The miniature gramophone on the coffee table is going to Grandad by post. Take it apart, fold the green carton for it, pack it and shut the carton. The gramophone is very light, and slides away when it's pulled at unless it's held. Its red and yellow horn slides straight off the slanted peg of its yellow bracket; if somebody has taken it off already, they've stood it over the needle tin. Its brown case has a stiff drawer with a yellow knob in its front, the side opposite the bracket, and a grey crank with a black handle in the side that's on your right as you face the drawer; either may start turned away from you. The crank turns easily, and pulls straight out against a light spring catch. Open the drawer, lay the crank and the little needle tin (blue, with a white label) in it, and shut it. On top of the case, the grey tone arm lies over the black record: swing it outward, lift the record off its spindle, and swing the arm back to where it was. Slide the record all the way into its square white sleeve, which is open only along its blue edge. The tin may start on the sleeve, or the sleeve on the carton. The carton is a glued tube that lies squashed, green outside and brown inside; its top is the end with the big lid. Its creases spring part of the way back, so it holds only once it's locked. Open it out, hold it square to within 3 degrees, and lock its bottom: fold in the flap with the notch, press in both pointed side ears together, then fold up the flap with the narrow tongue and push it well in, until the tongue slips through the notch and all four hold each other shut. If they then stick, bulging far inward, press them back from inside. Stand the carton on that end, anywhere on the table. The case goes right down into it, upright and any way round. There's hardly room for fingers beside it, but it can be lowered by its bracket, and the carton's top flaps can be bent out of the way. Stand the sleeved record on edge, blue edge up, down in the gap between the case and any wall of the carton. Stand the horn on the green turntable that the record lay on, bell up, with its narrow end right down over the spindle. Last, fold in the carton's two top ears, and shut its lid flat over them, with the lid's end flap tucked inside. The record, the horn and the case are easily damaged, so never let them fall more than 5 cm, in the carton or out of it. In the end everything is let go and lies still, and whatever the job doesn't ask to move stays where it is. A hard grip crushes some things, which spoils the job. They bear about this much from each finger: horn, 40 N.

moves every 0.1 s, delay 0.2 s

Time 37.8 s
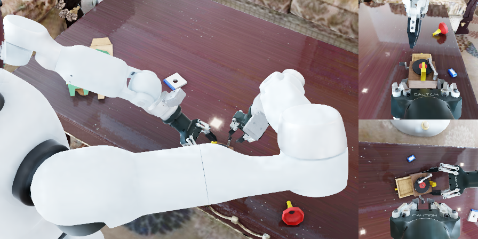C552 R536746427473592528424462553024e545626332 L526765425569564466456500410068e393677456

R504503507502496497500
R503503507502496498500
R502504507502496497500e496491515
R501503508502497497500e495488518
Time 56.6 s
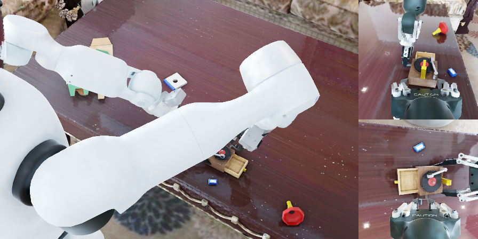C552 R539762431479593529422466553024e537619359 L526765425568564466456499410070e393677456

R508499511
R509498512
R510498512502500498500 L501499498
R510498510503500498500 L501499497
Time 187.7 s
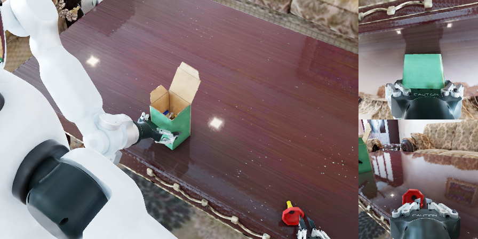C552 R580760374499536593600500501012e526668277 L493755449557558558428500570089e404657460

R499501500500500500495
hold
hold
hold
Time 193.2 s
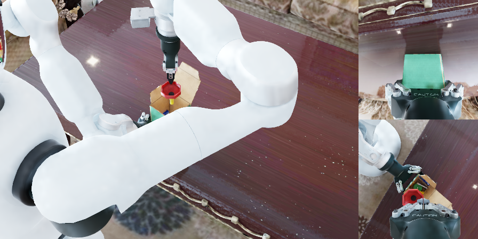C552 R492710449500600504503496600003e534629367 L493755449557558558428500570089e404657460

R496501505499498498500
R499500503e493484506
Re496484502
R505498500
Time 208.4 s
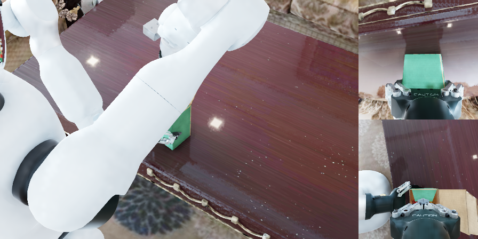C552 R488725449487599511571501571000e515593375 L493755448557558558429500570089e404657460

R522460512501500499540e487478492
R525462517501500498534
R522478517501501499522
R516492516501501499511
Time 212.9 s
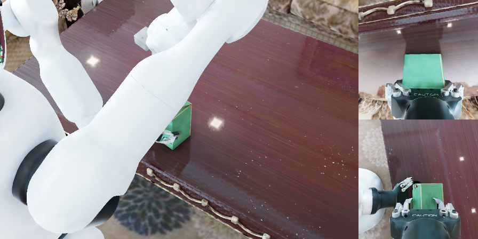C552 R488725444498597523571485569052e513586370 L493755449557558558428500570089e404657460

R497497497492500508505
R500496500489500510500e498504506
R506496506496501504491e496500504
R508498508503501497494
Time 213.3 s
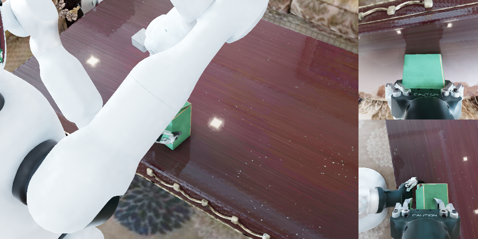C552 R486725442494598518570491571056e513586370 L493755448557558558429500570089e404657460

R504498503505500495488
R501497501505500495491
R501497502506500495488
R502498503506500494488
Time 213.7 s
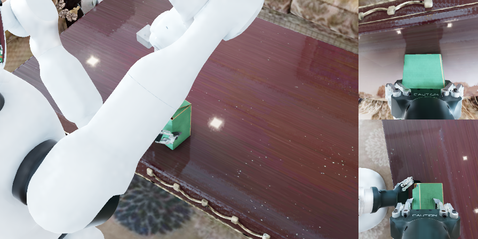C552 R488725444494598519571491570046e512585371 L493755448557558558429500570089e404657460

R501499502505500495491
R499500500504499497500
R498500499
R498500499
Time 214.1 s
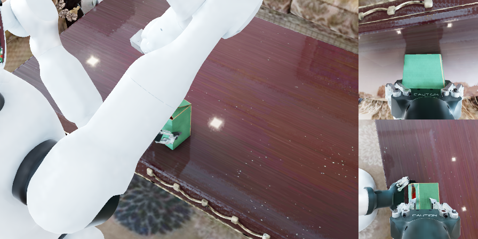C552 R490724445502597526570480569033e512584370 L493755448557558558429500570089e404657460

hold
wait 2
R499501499501500499500
R498502498501499498500
R498503498503499496500
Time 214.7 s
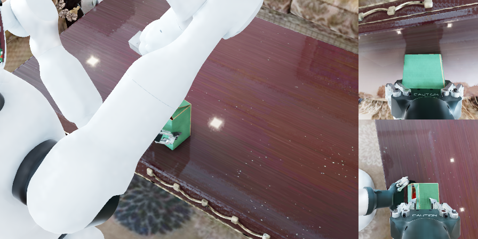C552 R489725445503596528569478569033e512584370 L493755448557558558429500570089e404657460

R498504498505499495500
R498504497503499497500
R498504497
R498505497499500501500
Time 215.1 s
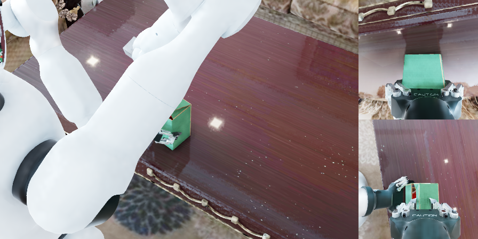C552 R489725445507594532567471568032e511584370 L493755448557558558429500570089e404657460

R498506497497500502500
R498506498494500505500
R500505499492501507500
R503503501490501509500
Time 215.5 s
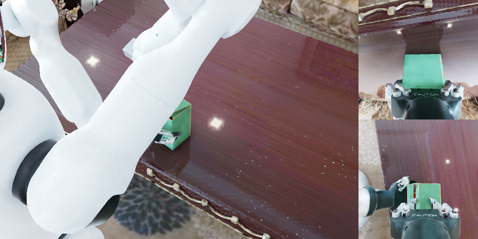C552 R488727444504595530567475570032e511585371 L493755448557558558429500570089e404657460

R503503500489501510500
R504505501493502506506
R502507500497501503506
R500507497497500503506
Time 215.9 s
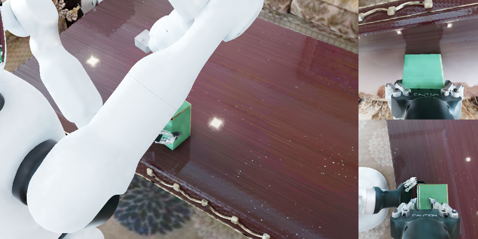C552 R486728443491598516569495572033e513587372 L493755448557558558429500570089e404657460

R500506497496500503500
R502504500
R503503501
R506488497502501500500
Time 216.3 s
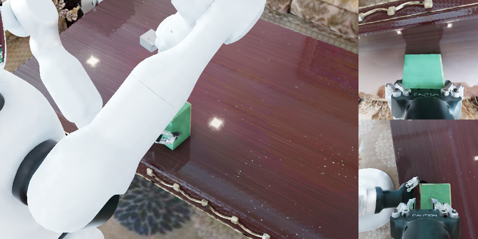C552 R485729442486598511569502572039e514589373 L493755448557558558429500570089e404657460

R510472494504501501500
R518477490508501506500
R522493485511500510500
R527504476510501512500
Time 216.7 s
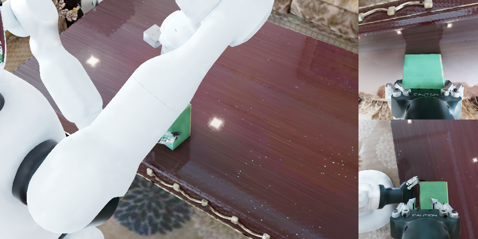C552 R488723441483597516570500572039e517587366 L493755448557558558429500570089e404657460

R525502477511501513500e540522444
R525502480511502512500e535525447
R519504483508502510500
R515504486506501507500
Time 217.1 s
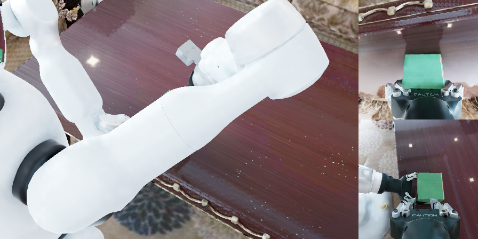C552 R497721434469590530569500572039e530591348 L493755448557558558429500570089e404657460

R510502493504501504500
R511503494503501503500
R510502495504500504500
R512503494503501504500
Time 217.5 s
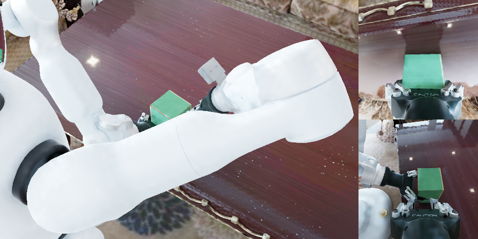C552 R502722428458582540569500572039e537598334 L493755448557558558429500570089e404657460

R510503495502501503500
R509502496502501502500e506510486
R509502495503501502500e506511486
R508501497503501503500
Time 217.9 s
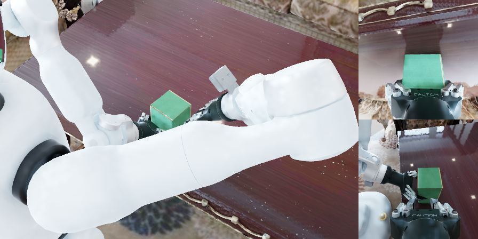C552 R505722426454577543569501572039e539601330 L493755448557558558429500570089e404657460

R507502497
R506503498
R503502500
R503502500
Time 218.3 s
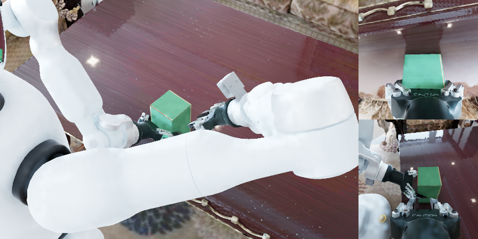C552 R507722425452575546569501572039e540604326 L493755448557558558429500570089e404657460

R503502500
R502501500
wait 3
L500500500500500500514
L500500500500500500513
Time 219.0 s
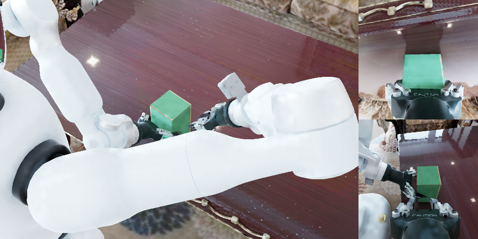C552 R508723425452575546570501572039e540604326 L493755448557558558429500570089e404657460

L499500500500500500511
hold
hold
hold
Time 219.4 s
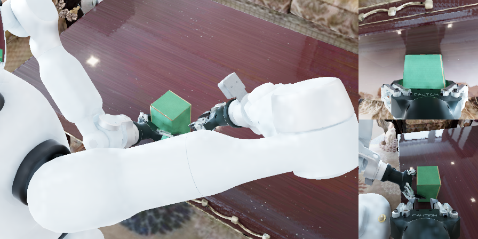C552 R508723425452575546570501572039e540604326 L493755448557558558429500570100e404657460

hold
L495494495
L490488489
L483481480e483509504
L478476475e476513504
L475474470
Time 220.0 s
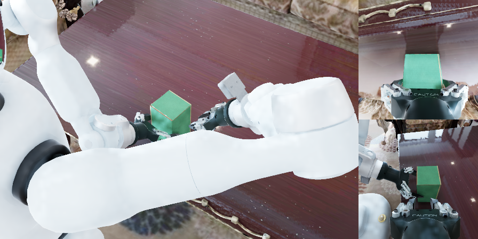C552 R508723425452575546570501572039e540604326 L490752446557557559428499570100e404656461

L478471469
L488483481e488510500
L497496492e488514500
hold
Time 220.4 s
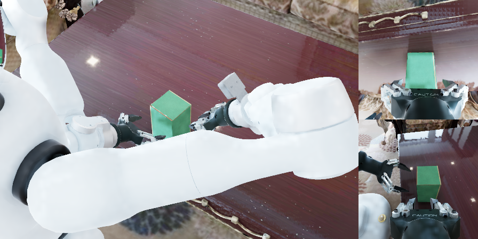C552 R508723425452575546570501572039e540604326 L480741436557557559429500570100e398658462

L501499500
hold
hold
hold
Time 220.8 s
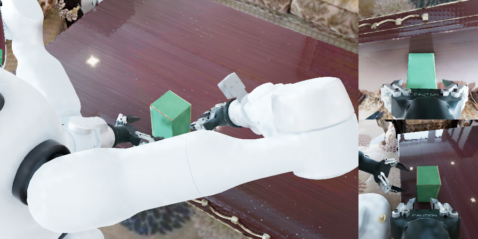C552 R508723425452575546570501572039e540604326 L480741435557558558429500570100e395661462

hold
hold
hold
hold
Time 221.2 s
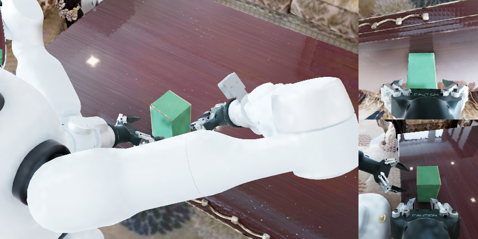C552 R508723425452575546570501572039e540604326 L480741435557558558429500570100e395661462

hold
hold
hold
hold
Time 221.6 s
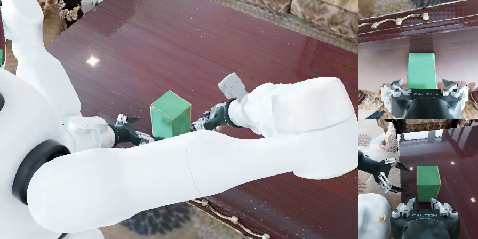C552 R508723425452575546570501572039e540604326 L480741435557558558429500570100e395661462

hold
hold
hold
hold
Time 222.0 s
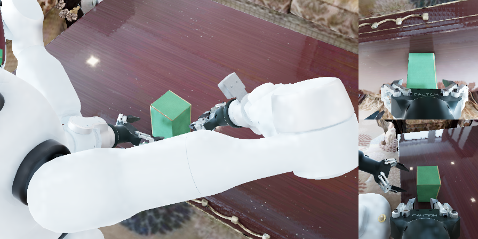C552 R508723425452575546570501572039e540604326 L480741435557558558429500570100e395661462

done
